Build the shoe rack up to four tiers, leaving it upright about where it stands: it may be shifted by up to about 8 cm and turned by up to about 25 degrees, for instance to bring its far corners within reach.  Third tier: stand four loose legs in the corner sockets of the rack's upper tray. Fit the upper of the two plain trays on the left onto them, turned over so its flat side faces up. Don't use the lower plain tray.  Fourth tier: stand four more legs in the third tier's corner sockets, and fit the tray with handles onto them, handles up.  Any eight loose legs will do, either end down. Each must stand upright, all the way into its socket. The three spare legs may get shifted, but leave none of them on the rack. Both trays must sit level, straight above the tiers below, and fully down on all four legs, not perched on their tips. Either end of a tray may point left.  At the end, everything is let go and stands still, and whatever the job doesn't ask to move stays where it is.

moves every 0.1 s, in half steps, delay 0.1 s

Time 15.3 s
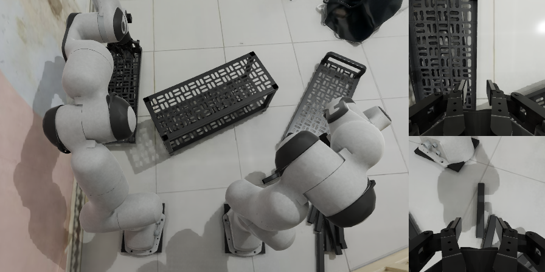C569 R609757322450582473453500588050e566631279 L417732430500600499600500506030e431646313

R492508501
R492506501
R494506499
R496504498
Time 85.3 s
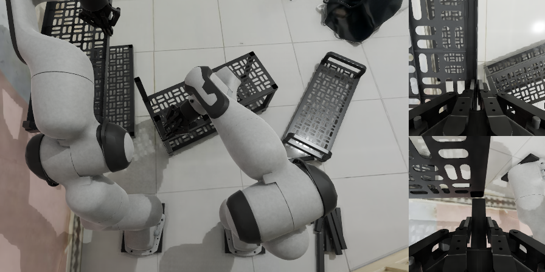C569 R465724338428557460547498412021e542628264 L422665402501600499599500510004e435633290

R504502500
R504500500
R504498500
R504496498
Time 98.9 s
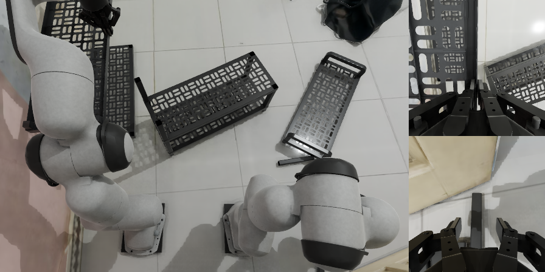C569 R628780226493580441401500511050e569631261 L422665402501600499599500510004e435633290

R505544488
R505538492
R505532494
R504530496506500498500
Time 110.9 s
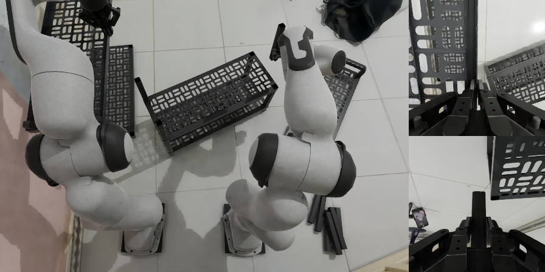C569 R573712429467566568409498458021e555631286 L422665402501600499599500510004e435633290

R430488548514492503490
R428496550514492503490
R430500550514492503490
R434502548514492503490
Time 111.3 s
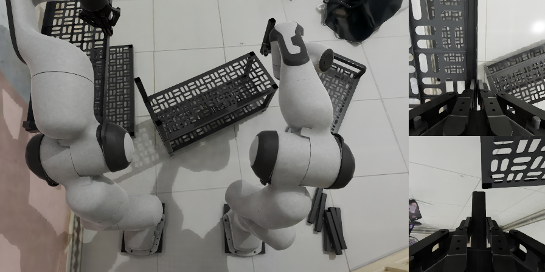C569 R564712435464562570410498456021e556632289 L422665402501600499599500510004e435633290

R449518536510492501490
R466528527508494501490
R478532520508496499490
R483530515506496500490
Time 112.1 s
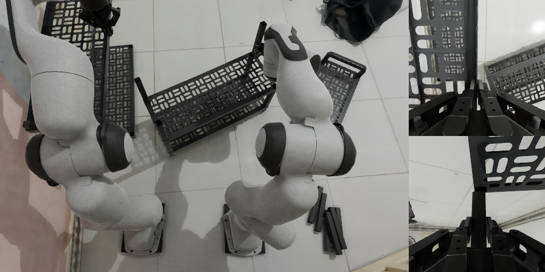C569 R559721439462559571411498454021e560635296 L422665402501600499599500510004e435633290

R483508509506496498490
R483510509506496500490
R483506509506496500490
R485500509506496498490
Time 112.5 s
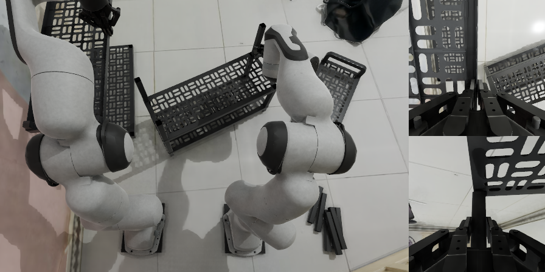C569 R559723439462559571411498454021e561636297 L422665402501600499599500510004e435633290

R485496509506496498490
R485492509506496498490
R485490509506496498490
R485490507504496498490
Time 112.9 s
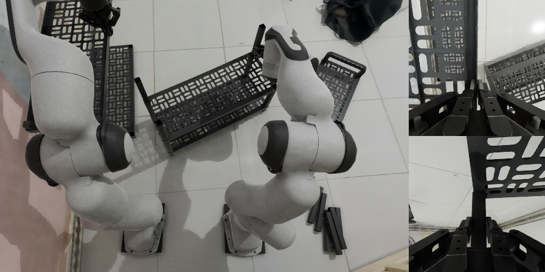C569 R558724439462558572411499454021e561636297 L422665402501600499599500510004e435633290

R487492507
R490496505
R494500502
hold
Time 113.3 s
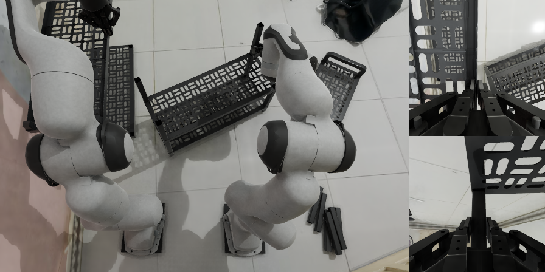C569 R556723440461558572412500453021e561636297 L422665402501600499599500510004e435633290

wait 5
R502500502
R502502504
R502504504
R500506504
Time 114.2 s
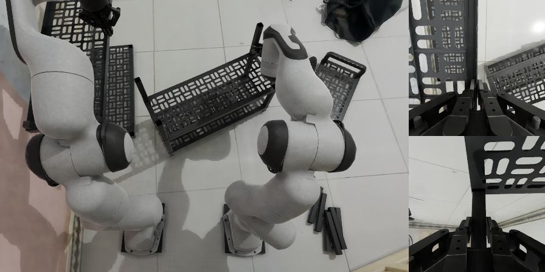C569 R557723440461558572412500453021e561636298 L422665402500600499599500510004e435633290

R500504502
hold
R500504502
R500504500
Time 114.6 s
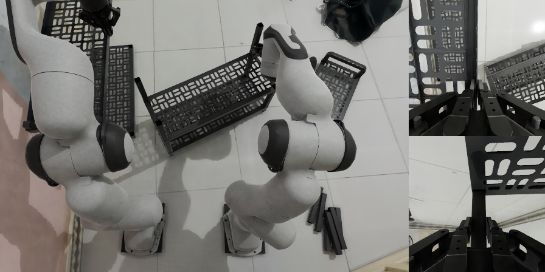C569 R557724441461558572412500453021e562637298 L422665402500600499599500510004e435633290

R500510500
R500514500
R498520500
R498522502
R498518502
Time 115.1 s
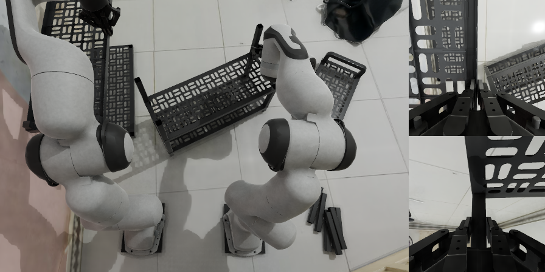C569 R557726441461558572412500453021e562637299 L422665402500600499599500510004e435633290

R500520502
R498518502
R498514502
R498514502
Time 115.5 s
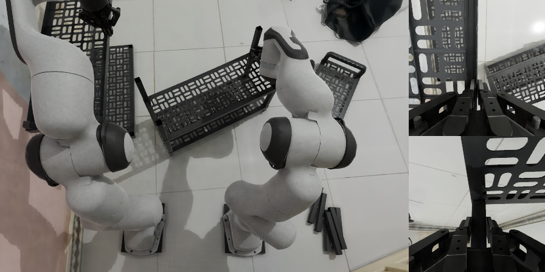C569 R557728441461558572412500453021e563638300 L422665402500600499599500510004e435633290

R498514502
R500514500
R500514500
R500514500
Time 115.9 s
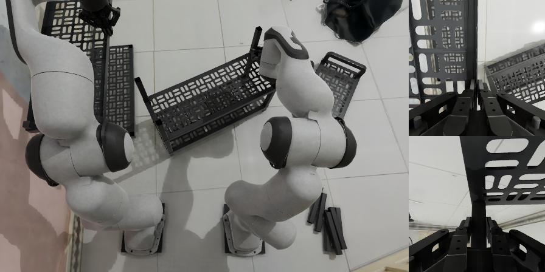C569 R557728441461558572412500453021e563638300 L422665402500600499599500510004e435633290

R500512500
R500512500
R500512500
R500512500
R500512498
R500506500
R500500500
R500500500500500500529
R500500500500500500529
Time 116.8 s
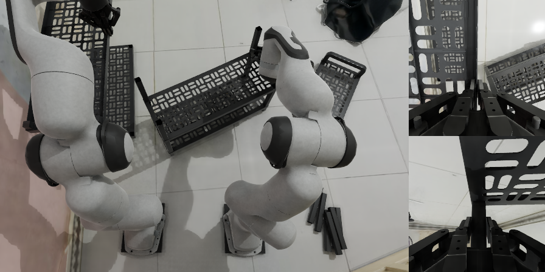C569 R556728441461557572412500453021e563638301 L422665402500600499599500510004e435633290

R500500500500500500529
R500498500500500500521
R500492500500500500513
R500490500502500500505
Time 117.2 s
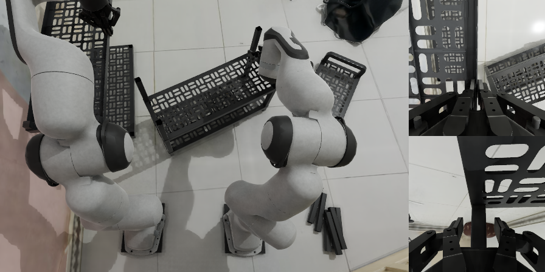C569 R556730441461558572412500453050e564638301 L422665402500600499599500510004e435633290

R500492500
R500494498
R502496496
R502498496
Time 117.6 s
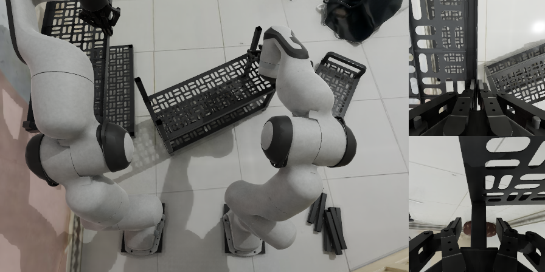C569 R556729442461557572412500453050e564638301 L422665402500600499599500510004e435633290

R502498496
R500498496
R500498496
R513472469
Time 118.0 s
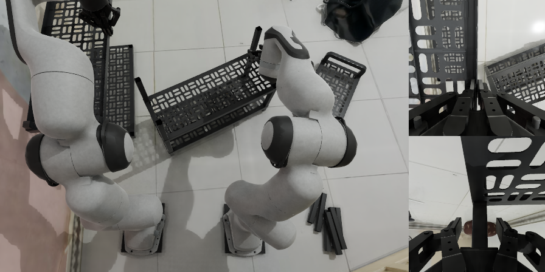C569 R557729442462557572412500453050e563638300 L422665402500600499599500510004e435633290

R527446444
R544424426
R551412413496502500500
R566410422494508500500
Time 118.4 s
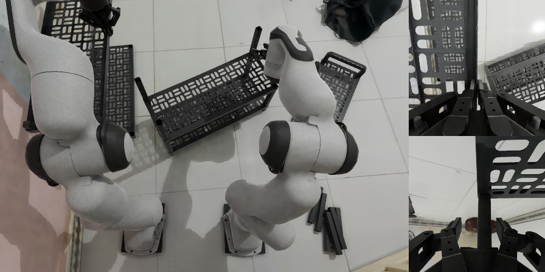C569 R564718436463555575411502454050e559634293 L422665402500600499599500510004e435633290

R575414436492512501500
R582418447492514503500
R587422457492514503500
R559450465492510503500
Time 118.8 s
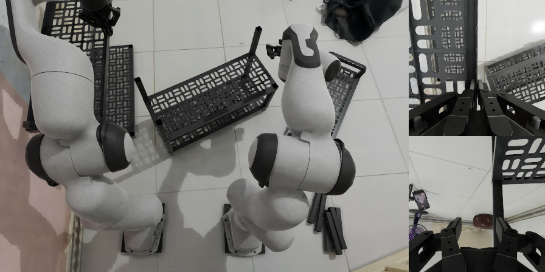C569 R576705431468556577408503460050e554631285 L422665402500600499599500510004e435633290

R530476475492506505500
R505496484492502505500
R493506487492498505500
R493508487492498503500
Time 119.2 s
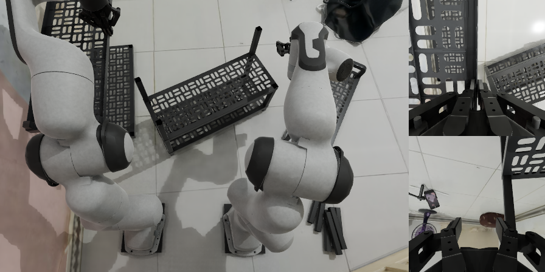C569 R580701429471556578407503463050e552630282 L422665402500600499599500510004e435633290

R493508487492498503500
R497506488494500502500
R497502492
R498500494
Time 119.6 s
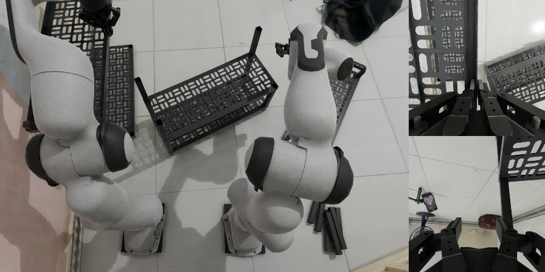C569 R580703428469557576407500462050e552630282 L422665402500600499599500510004e435633290

R498498496
hold
hold
hold
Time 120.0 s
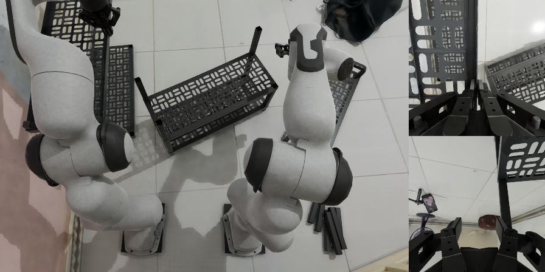C569 R579702427470558576407500463050e552630282 L422665402500600499599500510004e435633290

hold
R504504500e504500502
R512510495498500498500e504500502
R523522484492500497500e506500501
R536534473488500495500e508500501
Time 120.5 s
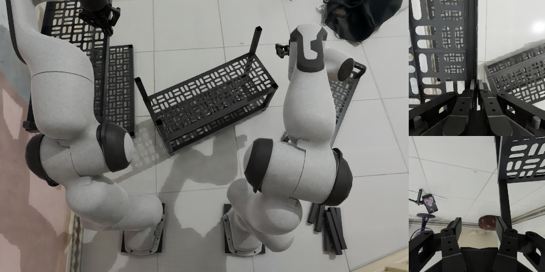C569 R581703426470559575407501463050e552630281 L422665402500600499599500510004e435633290

R551548460481500494500e510500499
R562560447477500492500e510500499
R573572434473502490500e512500499
R582580419469502489500e512500497
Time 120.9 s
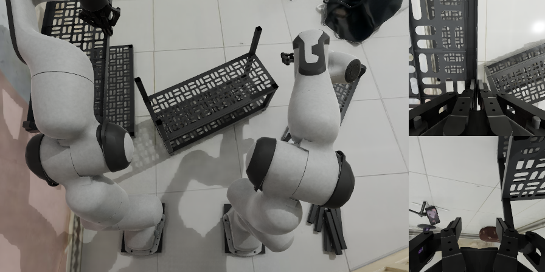C569 R589712419473568568407501463050e553630281 L422665402500600499599500510004e435633290

R588588404463504487500e514500497
R593594390459504487500e514500495
R594596376457506488500e514500495
R595598362455506488500e513500493
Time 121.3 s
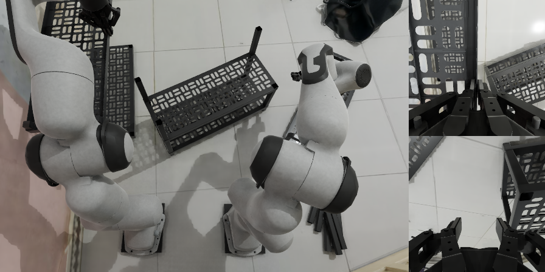C569 R604726402480583552406500465050e555630280 L422665402500600499599500510004e435633290

R594598348451508486500e513500491
R593596336449508486500e513500491
R586590328449508486500e513500489
R581584321449508486500e511500489
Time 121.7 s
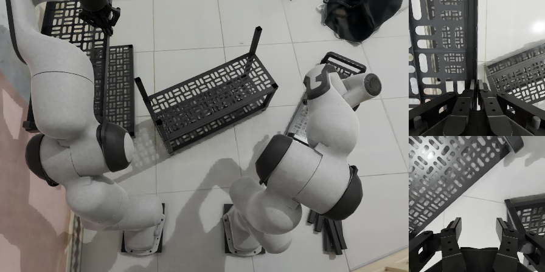C569 R619742376489596527405497469050e558630279 L422665402500600499599500510004e435633290

R575576315449508486500e511500489
R567568312449510486500e509500487
R559560312449508486500e509500487
R551552317451508486500e507500487
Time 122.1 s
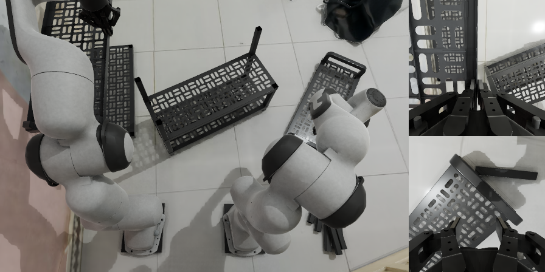C569 R631754346496600499403496475050e560630277 L422665402500600499599500510004e435633290

R544542324453506486500e505498488
R538534332457506488500e505498488
R531526343461504487500e503498488
R526520357463502489500e501498488
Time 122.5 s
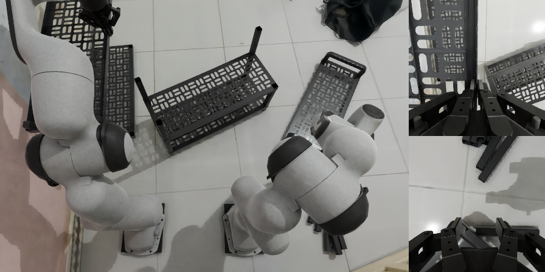C569 R638761317502596473402497480050e561630275 L422665402500600499599500510004e435633290

R521514372467502489500e501498490
R517510390471500490500e501500492
R512506409477500492500e499500492
R510502429481498494500e500500494
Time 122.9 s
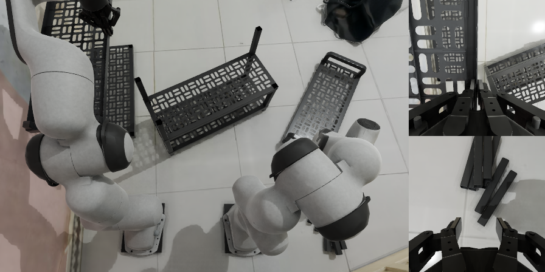C569 R641764296506590456401498483050e562630273 L422665402500600499599500510004e435633290

R508500449485498493500e498500496
R506498471492496495500e498500498
R505498492496496496500e498500500
R504496504
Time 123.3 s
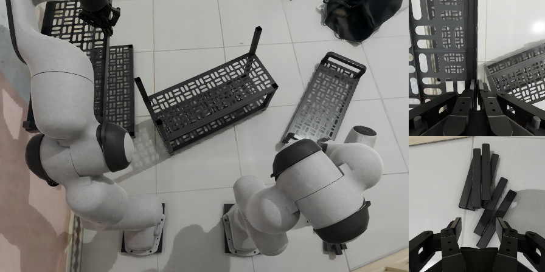C569 R641764288508586450401500484050e562630272 L422665402500600499599500510004e435633290

R505496510
R503496512
R503498512
R503498512
R503498512
R503498510
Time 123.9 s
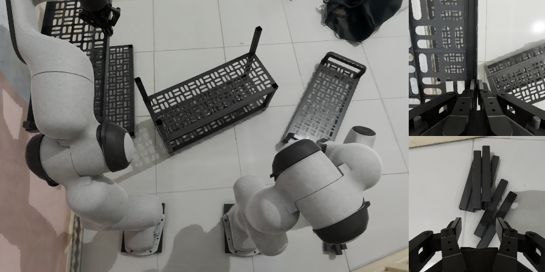C569 R641764289509586450401500483050e562630272 L422665402500600499599500510004e435633290

R504500506
R504500504
R504500502
R504500502
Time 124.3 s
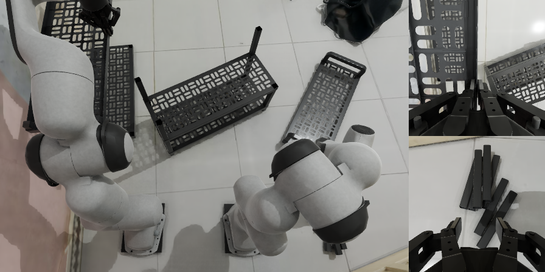C569 R641764289509586450402500482050e562630272 L422665402500600499599500510004e435633290

R504500502
R504502502
hold
hold
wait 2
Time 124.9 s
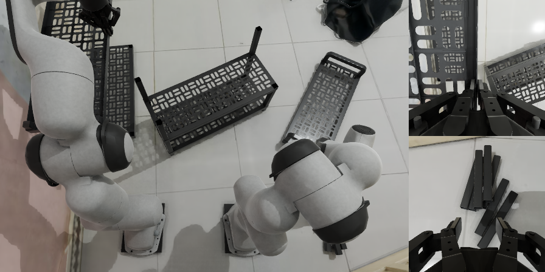C569 R642763289509586450402500482050e562630272 L422665402500600499599500510004e435633290

hold
R505528488502502502495
R510554471500502502495
R510556471
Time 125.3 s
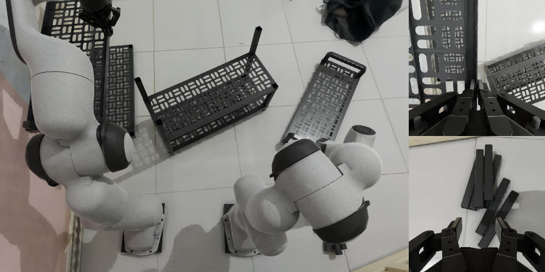C569 R643765289510587451402501481045e563630273 L422665402500600499599500510004e435633290

R505566465
R503566468
R502562472500506498500
R500556474500506498500
